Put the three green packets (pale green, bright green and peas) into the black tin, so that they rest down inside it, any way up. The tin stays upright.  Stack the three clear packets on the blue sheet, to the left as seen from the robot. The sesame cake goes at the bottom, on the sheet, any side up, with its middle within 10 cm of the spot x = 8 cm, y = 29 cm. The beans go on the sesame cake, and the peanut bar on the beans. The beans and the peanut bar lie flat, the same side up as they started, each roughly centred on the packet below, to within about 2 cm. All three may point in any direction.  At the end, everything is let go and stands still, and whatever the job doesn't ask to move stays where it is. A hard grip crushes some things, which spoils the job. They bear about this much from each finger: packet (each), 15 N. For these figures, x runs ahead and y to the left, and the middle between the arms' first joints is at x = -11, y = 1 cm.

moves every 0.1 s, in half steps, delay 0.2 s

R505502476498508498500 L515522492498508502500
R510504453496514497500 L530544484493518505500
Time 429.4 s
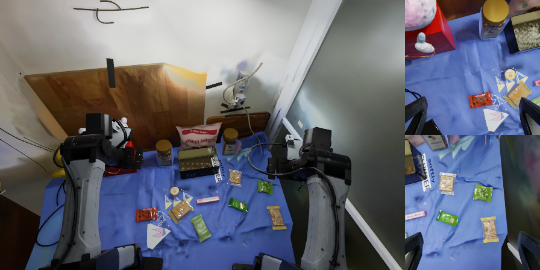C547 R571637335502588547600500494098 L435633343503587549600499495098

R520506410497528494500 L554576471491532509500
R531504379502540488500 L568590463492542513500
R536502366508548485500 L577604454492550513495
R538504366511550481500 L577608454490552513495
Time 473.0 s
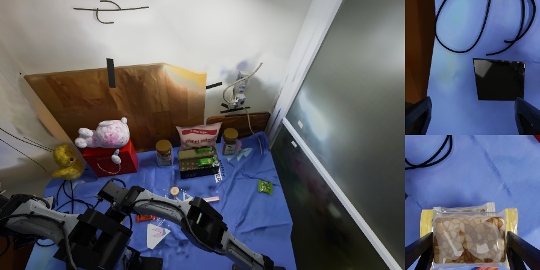C547 R414695325452585524541497591074 L373672294474596507588520543088

R497530490494492497500
R499524492494494497500
R499510496
hold
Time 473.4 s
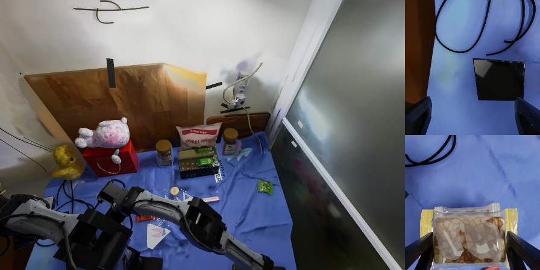C547 R414698324452585521538498592074 L373672294474596507588520543088

hold
R499498504
R501498504
R499498504
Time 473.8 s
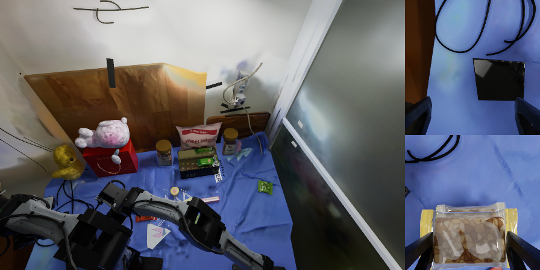C547 R413699323452585519537500593074 L373672294474596507588520543088

R501498504
R499498504
R499498504
R501498504
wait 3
R502500500500502500524
R502500500500502500524
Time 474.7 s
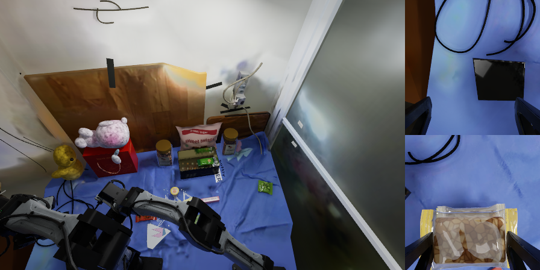C547 R413699323451585519537500593074 L373672294474596507588520543088

R513476494500502500512
R524452489
R557424482498506498500
R584388477498510500500
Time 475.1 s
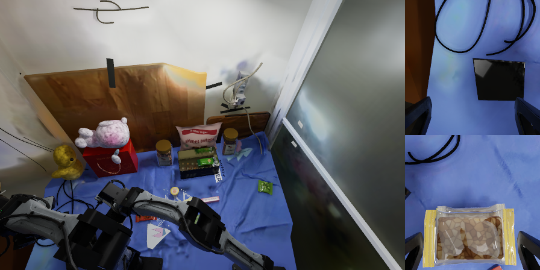C547 R414699323452586519537500593098 L373672294474596507588520543088

R611392483496520501500
R631418490494530501500
R650470494489538494495
R659504505487544490495
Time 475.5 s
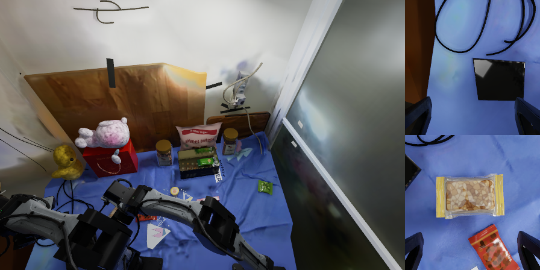C547 R427689317456588518539501592098 L373672294474596507588520543088

R661514504489548490495
R658508497491548493495
R655500491493550495495
R653498489495550495495
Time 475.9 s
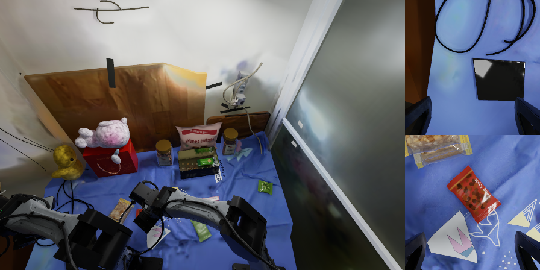C547 R454691315468593518556503583091 L373672294474596507588520543088

R656502483497550494495
R659506477497550492495
R657510473497550490495
R653512474499550490495
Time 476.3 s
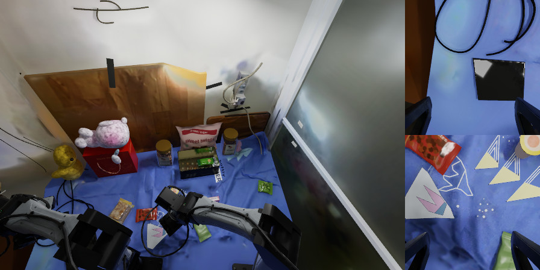C547 R478692312477595520573503568084 L373672294474596507588520543088

R608528480501538494500
R566544489503526496500
R533536494502516498500
R524520499502512498500
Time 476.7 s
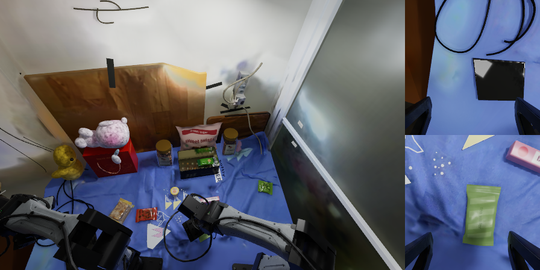C547 R499695307486597522585501552078 L373672294474596507588520543088

R516506502504510499500
R514504504504508499500
R514504504504506499500
R514504502502506498500
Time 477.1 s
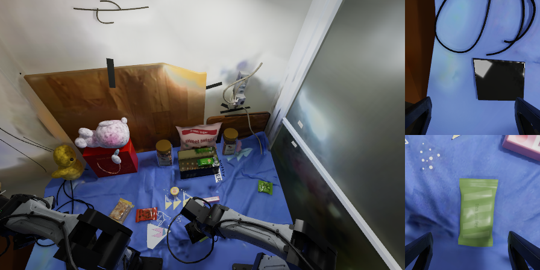C547 R501698306487597522587500549078 L373672294474596507588520543088

R512500502
R506498503
R504498503
R504500503
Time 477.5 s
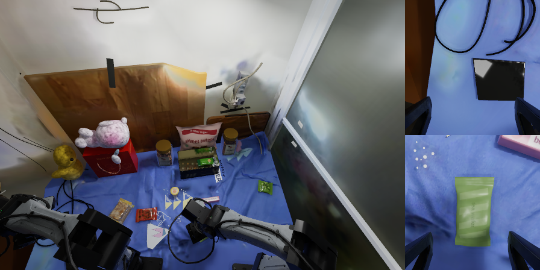C547 R502699306488597523588499548078 L373672294474596507588520543088

hold
hold
hold
hold
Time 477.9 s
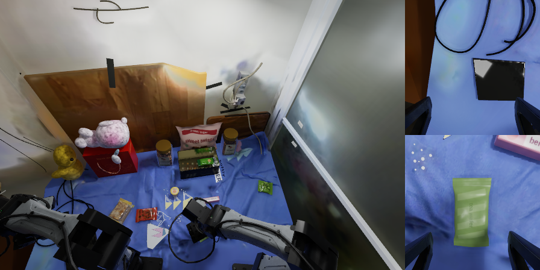C547 R502699306489597524588499547078 L373672294474596507588520543088

R499520504500502500500
R497540508
R497552510498504498500
R501558508497504495500
R501550506497504495495
R501542506497502495495
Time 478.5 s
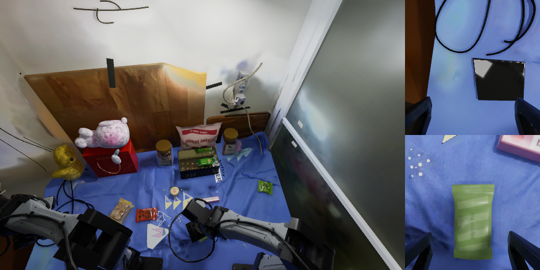C547 R501704308486596525589501545078 L373672294474596507588520543088

R502530502497500495495
R502520498497500495495
R503514496497500495495
R500512498497500495495
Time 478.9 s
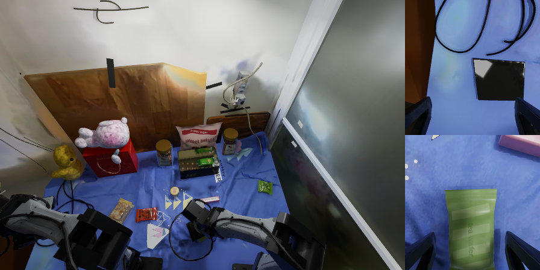C547 R501708310487596525590500544071 L373672294474596507588520543088

R500512498499500496495
R500510498498498498495
R498506500498500498495
R498504500498498498495
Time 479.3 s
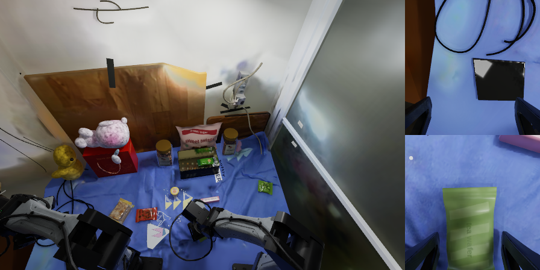C547 R501709309488596524590500544064 L373672294474596507588520543088

R498502500500498500495
R496498499500498502495
R496496501
R498496502
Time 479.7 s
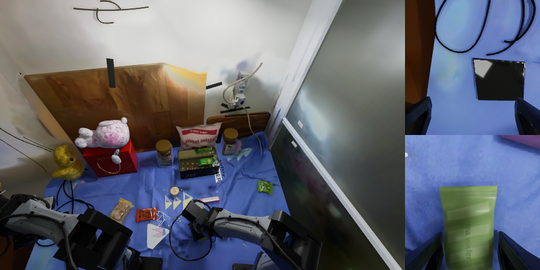C547 R501710309490597524590499544056 L373672294474596507588520543088

R498496500
R496496499
R496496499
R498496502
R498496502500500502495
R498496502502500500495
R498496502502500500495
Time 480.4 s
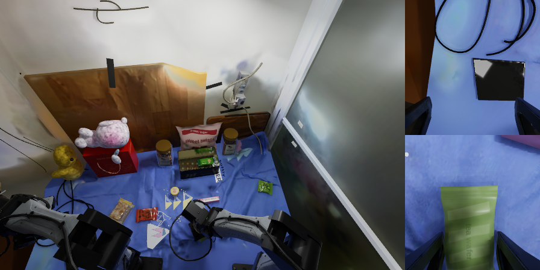C547 R501710309489597523590499544053 L373672294474596507588520543088

R498496502502500500495
R498496502502500500495
R498498502502500500495
R498498502502500500495
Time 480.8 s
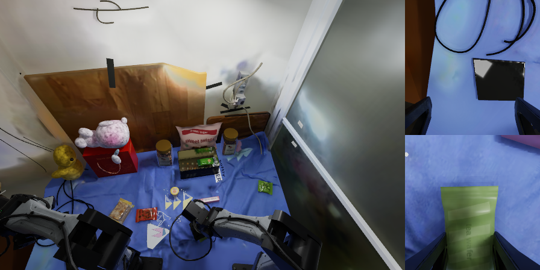C547 R501710309489597523590499544046 L373672294474596507588520543088

R498498502502500500495
R498498502502500500495
R498498502502502500495
R500498502502502500495
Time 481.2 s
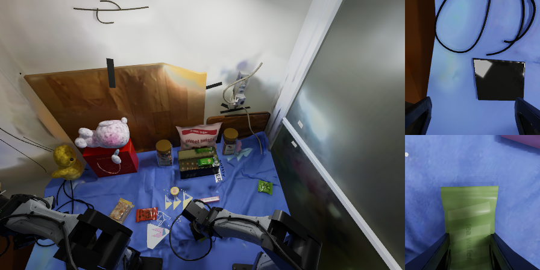C547 R501710309489597523590499544040 L373672294474596507588520543088

R500498502500502500495
R505464493500500502509
R510430485
R508394503504492501500
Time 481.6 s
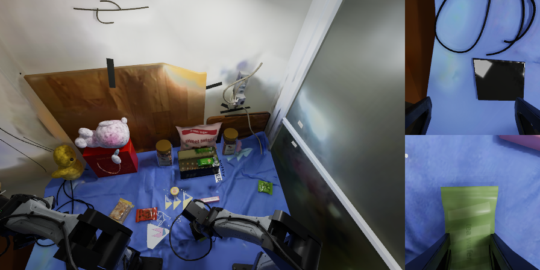C547 R502710309490597524590499544040 L373672294474596507588520543088

R501378522506484499500
R499420522505484497500
R500466516502488498500
R508500503499492496500
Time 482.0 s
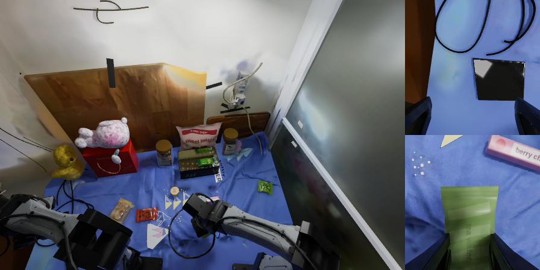C547 R503693309489596525588498547040 L373672294474596507588520543088

R510508497497496494500
R508508497497498495500
R508506497497498495500
R506506499
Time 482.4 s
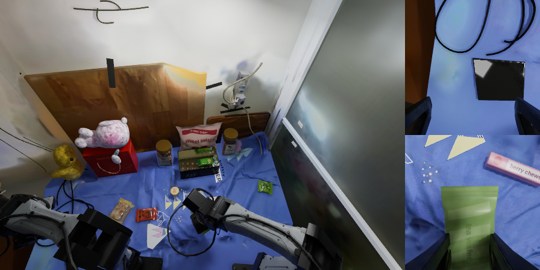C547 R502690311488596526586497550040 L373672294474596507588520543088

R504506499
R502506498
R502506498
R500504498
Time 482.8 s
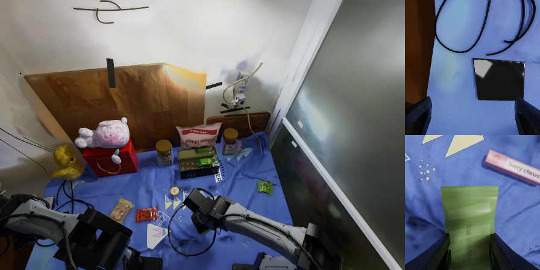C547 R503690311489596526586496551040 L373672294474596507588520543088

R501506496
R500504498
R500504498
hold
hold
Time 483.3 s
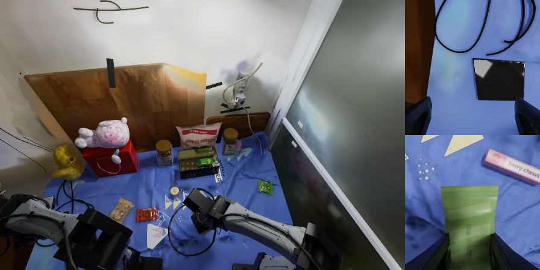C547 R503690311489596525586496551041 L373672294474596507588520543088

hold
R501490520501492496500
R502478543503482492500
R490466589508462487500
R473460624512442484500
R469464641513428480500
R472468644511420475500
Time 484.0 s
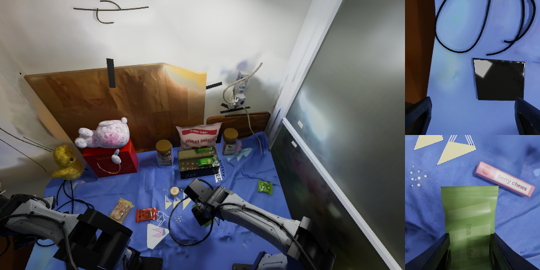C547 R504688320492597525582492557040 L373672294474596507588520543088

R476466646514416474500
R478466648514414474500
R486468647516412472500
R492472648516412472500
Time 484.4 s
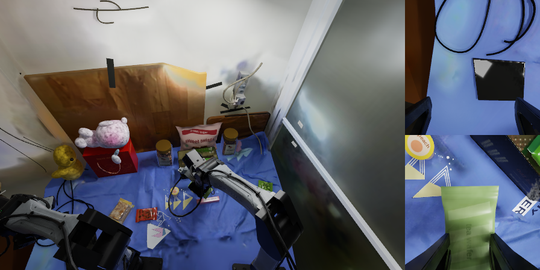C547 R500684345495596527556480580040 L373672294474596507588520543088

R497482643516416472500
R499492641516420472500
R500522619509432475500
R502546601505444476500
